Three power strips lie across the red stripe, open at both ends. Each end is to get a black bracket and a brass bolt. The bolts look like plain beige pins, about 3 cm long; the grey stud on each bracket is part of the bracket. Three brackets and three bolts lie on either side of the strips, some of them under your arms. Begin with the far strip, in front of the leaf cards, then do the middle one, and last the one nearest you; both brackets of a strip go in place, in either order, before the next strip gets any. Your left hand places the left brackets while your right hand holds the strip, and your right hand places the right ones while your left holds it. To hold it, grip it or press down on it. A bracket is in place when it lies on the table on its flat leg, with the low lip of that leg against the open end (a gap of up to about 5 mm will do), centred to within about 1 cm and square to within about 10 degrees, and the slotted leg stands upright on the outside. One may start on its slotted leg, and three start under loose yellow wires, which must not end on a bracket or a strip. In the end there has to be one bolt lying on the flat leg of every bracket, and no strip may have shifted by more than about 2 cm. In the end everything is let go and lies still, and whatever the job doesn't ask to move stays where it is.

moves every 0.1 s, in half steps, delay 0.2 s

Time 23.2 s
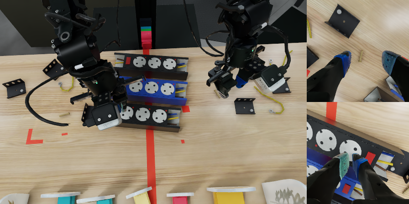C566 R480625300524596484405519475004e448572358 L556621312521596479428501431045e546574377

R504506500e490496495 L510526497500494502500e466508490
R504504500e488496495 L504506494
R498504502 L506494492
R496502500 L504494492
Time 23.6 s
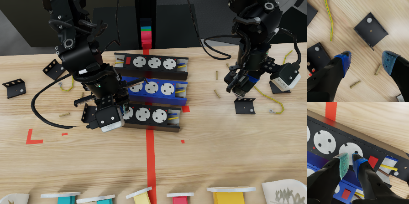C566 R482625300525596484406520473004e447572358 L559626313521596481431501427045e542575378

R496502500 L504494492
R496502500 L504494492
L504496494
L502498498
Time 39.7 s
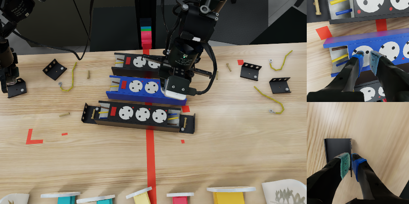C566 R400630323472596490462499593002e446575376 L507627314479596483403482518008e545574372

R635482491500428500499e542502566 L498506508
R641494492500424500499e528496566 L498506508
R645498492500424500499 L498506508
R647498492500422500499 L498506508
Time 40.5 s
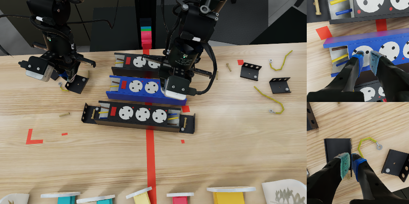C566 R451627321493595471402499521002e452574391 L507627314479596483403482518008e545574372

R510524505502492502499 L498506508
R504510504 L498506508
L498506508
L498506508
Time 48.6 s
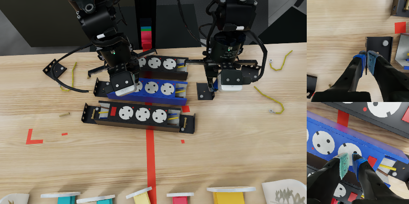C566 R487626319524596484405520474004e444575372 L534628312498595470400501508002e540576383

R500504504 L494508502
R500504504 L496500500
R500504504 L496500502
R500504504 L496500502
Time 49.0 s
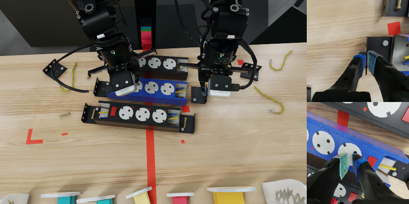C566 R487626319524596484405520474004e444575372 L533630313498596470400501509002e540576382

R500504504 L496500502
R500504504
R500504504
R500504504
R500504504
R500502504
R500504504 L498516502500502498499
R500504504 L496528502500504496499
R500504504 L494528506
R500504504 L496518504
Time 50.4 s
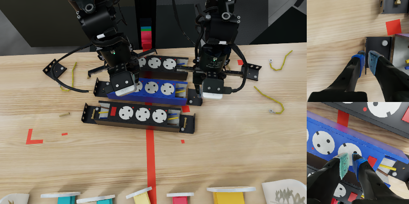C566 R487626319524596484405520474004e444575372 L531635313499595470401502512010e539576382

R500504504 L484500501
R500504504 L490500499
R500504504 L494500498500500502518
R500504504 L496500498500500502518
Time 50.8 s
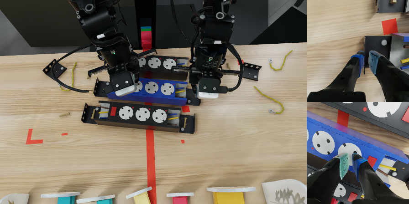C566 R487626319524596484405520474004e444575372 L530635314501595470401504511007e540576382

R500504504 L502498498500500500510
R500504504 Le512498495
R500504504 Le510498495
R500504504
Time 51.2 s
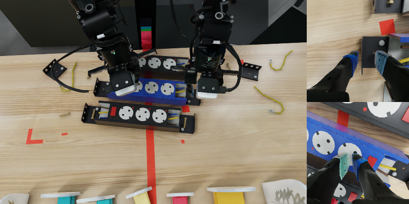C566 R487626319524596484405520474004e444575372 L529635314500595470401503511025e540576382

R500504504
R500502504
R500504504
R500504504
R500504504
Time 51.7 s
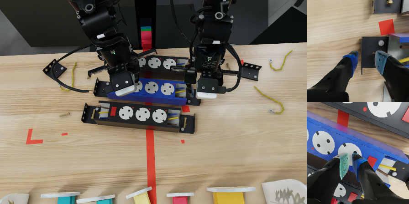C566 R487626319524596484405520474004e444575372 L529635313500595470401503512025e541575382

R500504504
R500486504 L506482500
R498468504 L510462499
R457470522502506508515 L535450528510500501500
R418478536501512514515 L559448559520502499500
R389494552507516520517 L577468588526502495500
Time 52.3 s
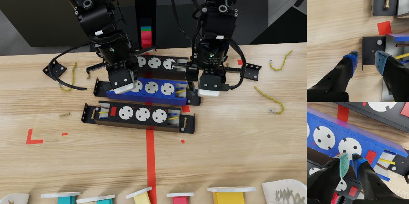C566 R481622322520597486404516477014e439573375 L533627317499597475401502513025e545574385

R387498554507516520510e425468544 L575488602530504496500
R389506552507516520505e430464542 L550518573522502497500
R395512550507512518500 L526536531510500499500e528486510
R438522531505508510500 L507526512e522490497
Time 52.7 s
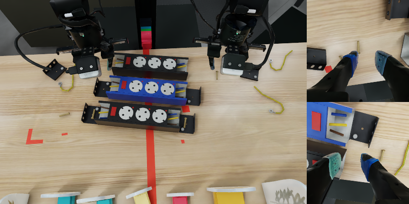C566 R458624333503600491401502489027e429569383 L545627332500600491401501515025e553571390

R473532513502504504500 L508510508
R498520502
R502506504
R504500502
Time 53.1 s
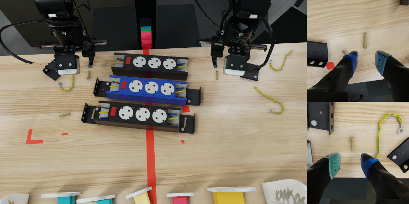C566 R451628335499600491400498492027e425567386 L546629333500600493401501515025e555570391

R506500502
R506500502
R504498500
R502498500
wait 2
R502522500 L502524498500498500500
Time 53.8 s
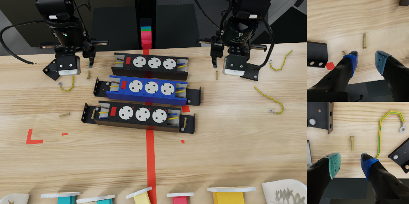C566 R452628335500600492400499492027e426567386 L546629333500600493401501515025e555570390

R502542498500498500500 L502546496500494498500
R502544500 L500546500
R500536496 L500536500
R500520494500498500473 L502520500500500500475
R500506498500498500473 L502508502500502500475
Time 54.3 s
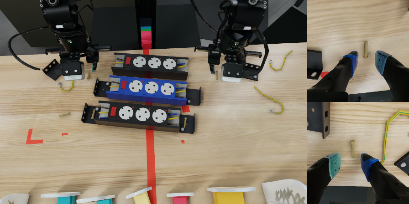C566 R452636335500600492400499492027e427568386 L546637332501600493401501511025e553571389

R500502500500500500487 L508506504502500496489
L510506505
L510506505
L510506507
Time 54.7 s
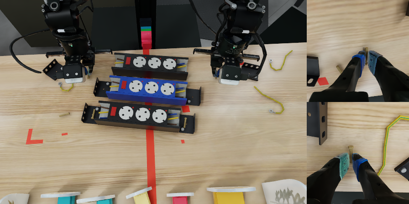C566 R452636334500600491400499491004e428569385 L545637331499600492401500513004e553572388

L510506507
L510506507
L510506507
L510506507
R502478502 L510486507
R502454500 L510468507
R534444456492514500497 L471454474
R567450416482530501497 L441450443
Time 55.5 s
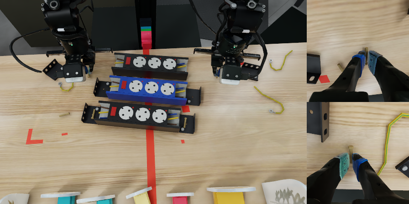C566 R453633335501600493400500491004e429569384 L545634332500600494401501513004e552572386

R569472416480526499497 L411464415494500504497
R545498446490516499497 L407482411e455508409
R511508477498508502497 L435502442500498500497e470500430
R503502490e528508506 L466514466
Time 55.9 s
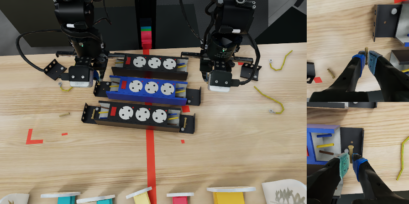C566 R464628322499599484400500508004e436573378 L530628318499600492401500511004e547574378

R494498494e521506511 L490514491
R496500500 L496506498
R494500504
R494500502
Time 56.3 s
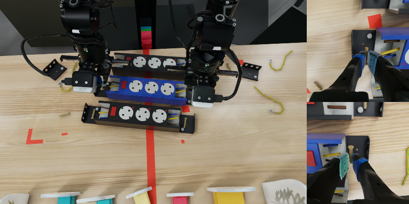C566 R465628320499599483400501509004e440574378 L526629314500600493401501510004e543574370

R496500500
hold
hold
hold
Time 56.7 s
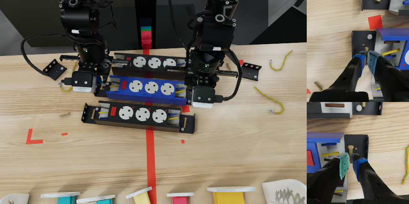C566 R465628320499599483400501509004e440574378 L526629314500600493401501510004e543574370

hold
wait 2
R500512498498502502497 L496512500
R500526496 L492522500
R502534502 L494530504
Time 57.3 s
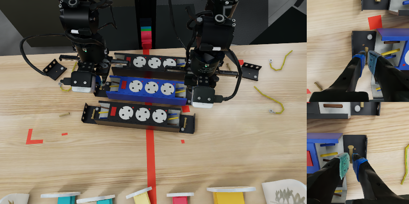C566 R465628320498598482400500510004e440574378 L525630314500600492401501510004e543574370

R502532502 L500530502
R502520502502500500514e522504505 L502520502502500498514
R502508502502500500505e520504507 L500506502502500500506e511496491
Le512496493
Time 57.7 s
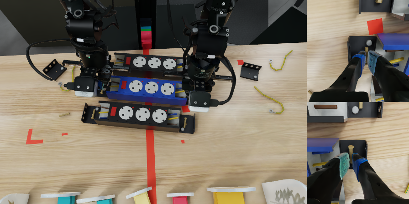C566 R465634320497598482400499510007e442575378 L525635314501600493400502510007e542574370

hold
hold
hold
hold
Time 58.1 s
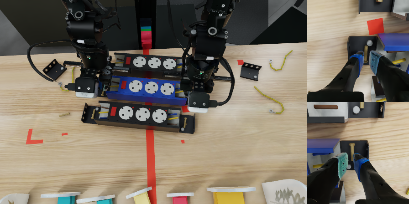C566 R465634320497598482401499510007e443575379 L525635314501600493401502510009e543574369

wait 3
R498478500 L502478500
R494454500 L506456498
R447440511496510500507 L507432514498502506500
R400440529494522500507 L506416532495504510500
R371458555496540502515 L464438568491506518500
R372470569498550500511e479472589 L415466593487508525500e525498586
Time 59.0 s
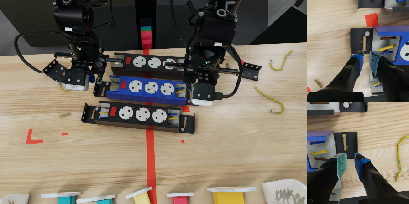C566 R455625324496599484401499517013e439573385 L526623317497600492401498512009e547573374

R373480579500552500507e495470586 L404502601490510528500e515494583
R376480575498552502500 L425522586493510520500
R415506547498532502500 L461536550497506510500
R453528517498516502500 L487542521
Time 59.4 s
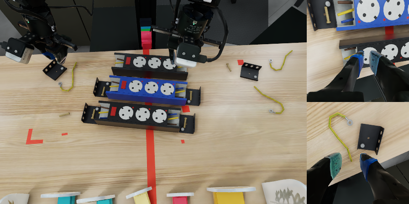C566 R427621339490599486415499553025e434568399 L509622335479596485403481518009e550573387

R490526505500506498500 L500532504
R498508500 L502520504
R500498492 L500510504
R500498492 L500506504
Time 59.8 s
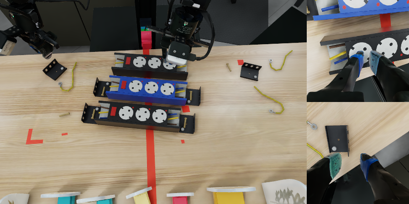C566 R423625341489599487418498557025e435566402 L508627336478596484404481519009e550572390

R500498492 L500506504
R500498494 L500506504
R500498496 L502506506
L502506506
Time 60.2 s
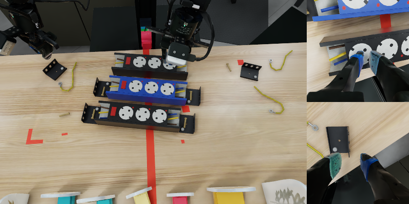C566 R423625341489598487418499557025e435567401 L508627335478596483404481519009e550573390

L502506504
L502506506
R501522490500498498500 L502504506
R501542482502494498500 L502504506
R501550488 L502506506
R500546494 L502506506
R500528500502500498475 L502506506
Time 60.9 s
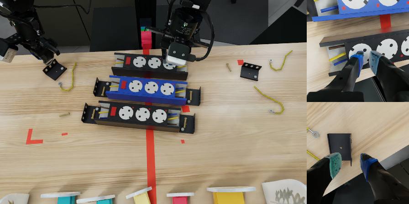C566 R423631337490598486416499555025e435568399 L508627335478596483404481519009e549573390

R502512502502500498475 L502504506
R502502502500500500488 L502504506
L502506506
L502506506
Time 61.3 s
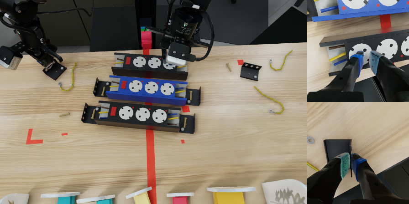C566 R423634337491599486416500555002e436569397 L508627335478596483404481519009e549573390

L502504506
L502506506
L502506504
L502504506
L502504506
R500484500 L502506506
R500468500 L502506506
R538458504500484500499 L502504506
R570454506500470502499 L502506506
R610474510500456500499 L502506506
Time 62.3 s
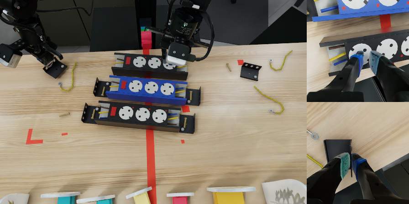C566 R425629337491599486415500552002e436568399 L508627335478596483404481519009e549573390

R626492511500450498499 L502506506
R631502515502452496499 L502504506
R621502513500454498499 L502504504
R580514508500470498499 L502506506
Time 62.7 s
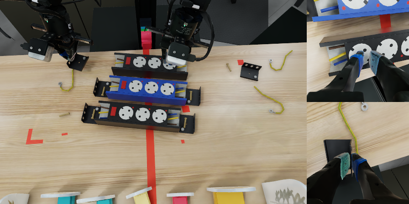C566 R448627340495599484402499522002e437568401 L508627335478596483404481519009e549573390

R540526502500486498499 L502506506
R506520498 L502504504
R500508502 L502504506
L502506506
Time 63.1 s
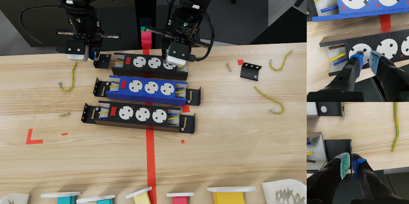C566 R459630341498599483400500509002e440569401 L508627335478596483404481519009e549573390

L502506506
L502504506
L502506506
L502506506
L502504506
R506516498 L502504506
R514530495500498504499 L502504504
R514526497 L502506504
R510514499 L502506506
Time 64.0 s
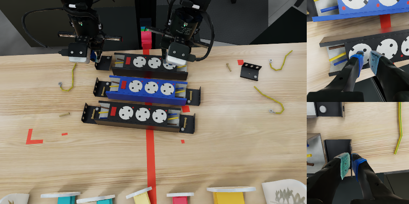C566 R460633341497598483400499508002e440569400 L508627335478596483404481519009e549573390

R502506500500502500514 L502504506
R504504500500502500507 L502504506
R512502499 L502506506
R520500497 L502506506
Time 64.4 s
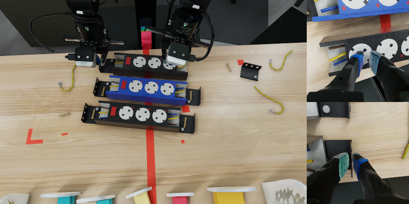C566 R462634340497599483400498507009e442570398 L508627335478596483404481519009e549573390

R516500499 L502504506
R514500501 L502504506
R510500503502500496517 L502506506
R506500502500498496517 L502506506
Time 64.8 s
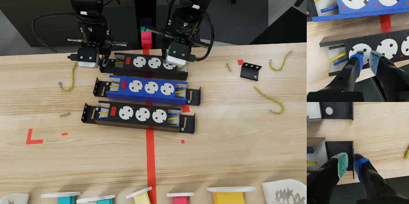C566 R462634340494598483400496508007e443571398 L508627335478596483404481519009e549573390

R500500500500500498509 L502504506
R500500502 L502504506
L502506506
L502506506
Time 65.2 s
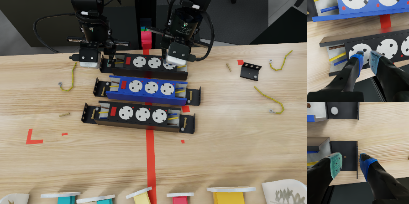C566 R464634340497598483400498508023e443571398 L508627335478596483404481519009e550572391

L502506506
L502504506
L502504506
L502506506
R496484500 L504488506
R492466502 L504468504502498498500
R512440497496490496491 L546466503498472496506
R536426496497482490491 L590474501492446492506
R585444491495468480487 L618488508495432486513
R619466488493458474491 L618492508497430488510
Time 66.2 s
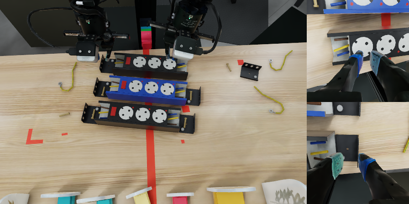C566 R468623341504599484400504499013e443571397 L520622337486597479401485493016e551570396

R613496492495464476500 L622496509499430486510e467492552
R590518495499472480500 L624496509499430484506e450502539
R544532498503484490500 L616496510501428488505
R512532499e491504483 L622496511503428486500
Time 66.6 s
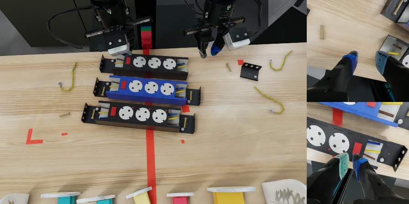C566 R488622340523596484405519476004e444572394 L544621338508597475416493446029e548569404

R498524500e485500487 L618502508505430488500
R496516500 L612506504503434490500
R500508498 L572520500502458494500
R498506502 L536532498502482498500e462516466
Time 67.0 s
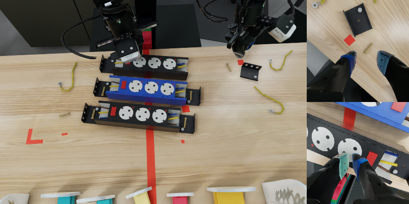C566 R489626339525596485406521475004e444573392 L565621340525596485446501416030e541571402

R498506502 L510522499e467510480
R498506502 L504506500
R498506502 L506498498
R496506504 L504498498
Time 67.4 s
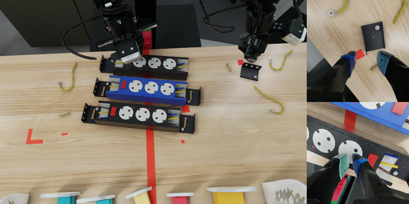C566 R489626339525596484406521474004e444573392 L569626340525596488453501412030e535574397

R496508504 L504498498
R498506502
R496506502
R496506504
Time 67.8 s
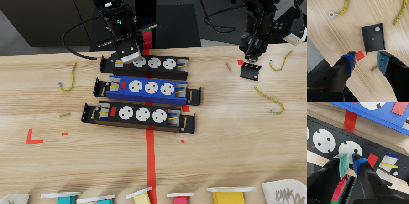C566 R489626339525596484406521474004e444573392 L569625339526596488453502412030e535574397

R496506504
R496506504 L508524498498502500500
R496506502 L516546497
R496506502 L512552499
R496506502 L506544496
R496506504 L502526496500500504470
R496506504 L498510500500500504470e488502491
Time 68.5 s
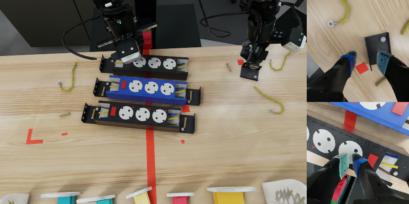C566 R489626339525596484406521474004e444573392 L573634338528595487452502412030e535575395

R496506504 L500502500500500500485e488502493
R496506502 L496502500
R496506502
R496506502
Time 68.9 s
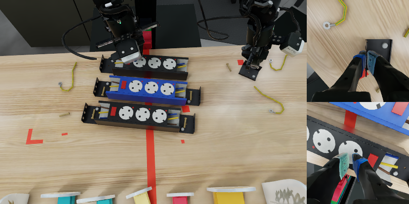C566 R489626339525596484406521474004e444573392 L573635338526595487452501412002e534575393

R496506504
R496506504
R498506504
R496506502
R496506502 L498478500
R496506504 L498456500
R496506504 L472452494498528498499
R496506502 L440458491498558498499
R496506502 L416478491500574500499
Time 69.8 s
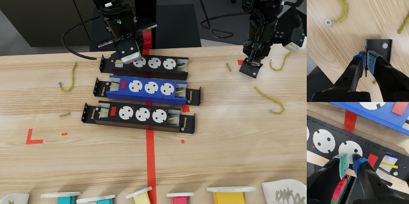C566 R489626339525596484406521474004e444573392 L571629337525596485447501415002e534574396

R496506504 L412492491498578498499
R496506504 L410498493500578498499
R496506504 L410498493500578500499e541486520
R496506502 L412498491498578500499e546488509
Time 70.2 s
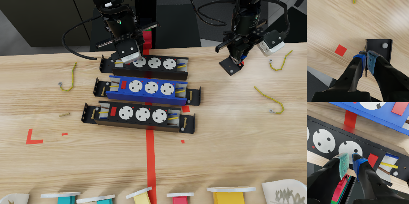C566 R489626339525596484406521474004e444573392 L550626335511596473408500462002e539572403

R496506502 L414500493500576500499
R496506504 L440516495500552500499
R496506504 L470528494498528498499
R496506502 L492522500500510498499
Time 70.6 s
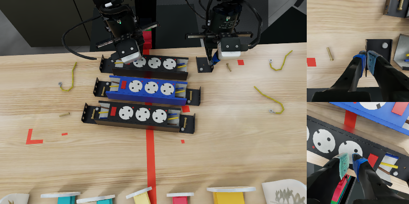C566 R489626339525596484406521474004e444573392 L536628334498595470400500505002e543570404

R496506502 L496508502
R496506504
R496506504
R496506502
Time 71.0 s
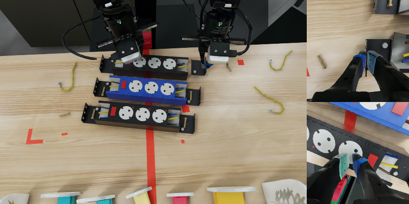C566 R489626339525596484406521474004e444573392 L535630334498596471400500507002e544571402

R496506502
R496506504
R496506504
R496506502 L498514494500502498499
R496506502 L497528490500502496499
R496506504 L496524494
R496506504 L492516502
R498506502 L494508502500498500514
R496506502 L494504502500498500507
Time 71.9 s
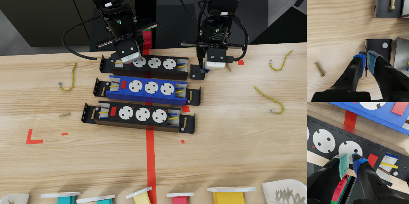C566 R489626339525596484406521474004e444573392 L535634332500596470400502509002e543572401

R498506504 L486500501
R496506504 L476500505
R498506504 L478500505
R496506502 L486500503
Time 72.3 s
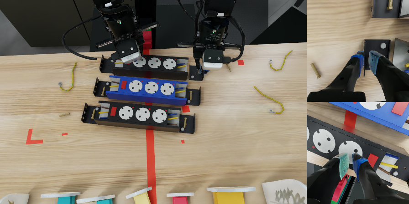C566 R489626339525596484406521474004e444573392 L533635332501595470400504508007e542572401

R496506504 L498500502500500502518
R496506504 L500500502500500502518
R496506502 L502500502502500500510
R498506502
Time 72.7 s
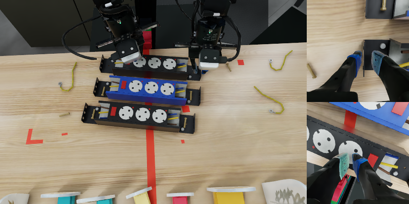C566 R489626339525596484406521474004e444573392 L532635332500595470400503509024e541572401

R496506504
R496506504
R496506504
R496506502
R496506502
